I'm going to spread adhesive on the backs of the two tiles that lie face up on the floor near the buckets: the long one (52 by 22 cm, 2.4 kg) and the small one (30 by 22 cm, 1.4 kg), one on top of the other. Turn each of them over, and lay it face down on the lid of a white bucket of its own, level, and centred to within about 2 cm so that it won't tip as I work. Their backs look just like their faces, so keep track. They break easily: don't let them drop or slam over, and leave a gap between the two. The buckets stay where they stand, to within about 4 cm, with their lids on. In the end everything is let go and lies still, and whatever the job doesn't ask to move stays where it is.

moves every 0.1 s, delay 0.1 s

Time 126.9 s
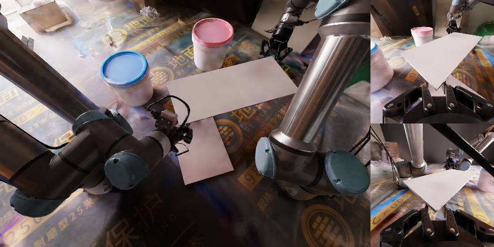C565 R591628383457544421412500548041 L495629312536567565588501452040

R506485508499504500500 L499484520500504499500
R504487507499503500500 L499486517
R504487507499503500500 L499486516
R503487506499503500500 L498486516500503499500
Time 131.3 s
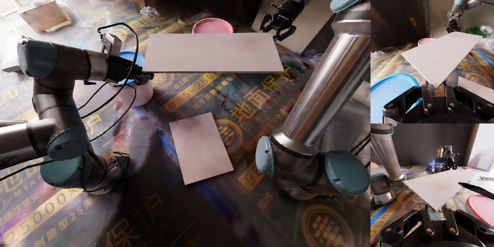C565 R577604391434544439432500573041 L463606353553568551568501427040

R479497496500503500500 L480493507500503498500
R481497496500503500500 L482493506500503498500
R481498496500503500500 L482494506501503499500
R480498495 L482494506501503499500
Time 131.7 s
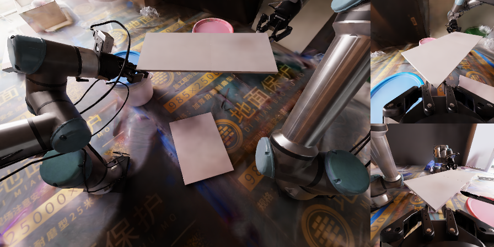C565 R572604390433544440433500575041 L457605354555568549567500426040

R479499495500503500500 L481495506501503499500
R478499495500503500500 L480495506501503499500
R478499495500503500500 L479495506501503499500
R479499495 L481495505501503499500
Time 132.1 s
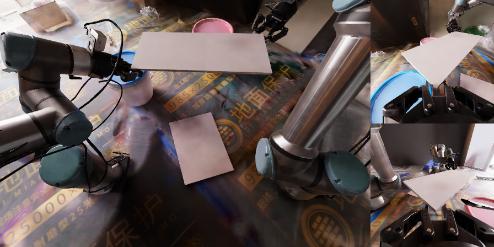C565 R568604389432544442435500576041 L452605356556568548565500424040

R479499495500503500500 L481495505501503498500
R478499494 L480496505501503498500
R478500494500503501500 L480496505501503498500
R477500494500503501500 L479496505501504499500
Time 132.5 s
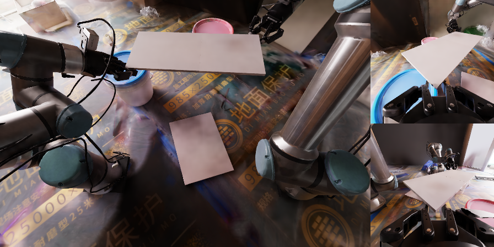C565 R563604387430544443437500578041 L446606357557568547563500423040

R477500494500503501500 L479496505501504499500
R477500494 L479496505501504499500
R481500495 L484497504
R481500495500502500500 L484497504
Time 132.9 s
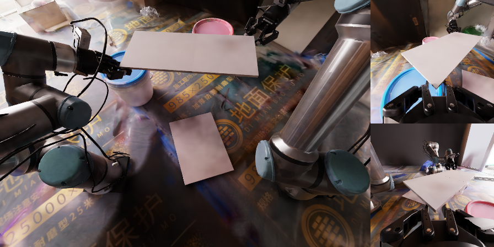C565 R558604386429544445438500579041 L441606358558567546562500421040

R480500495500503500500 L483497504
R479501495 L481497504500503499500
R477501495500503500500 L480498505500503499500
R477501494 L479498505500503499500
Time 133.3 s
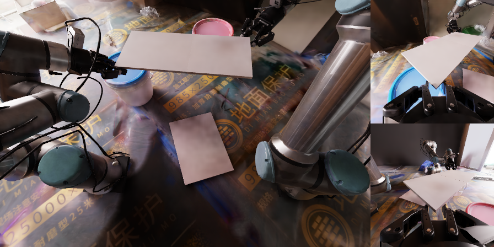C565 R554605385428544446440500580041 L436606359559567545561500420040

R477501494500503500500 L479498505501503499500
R478501495 L481498505501503499500
R478501495500503500500 L481498505501503499500
R478501495 L480498506501503499500
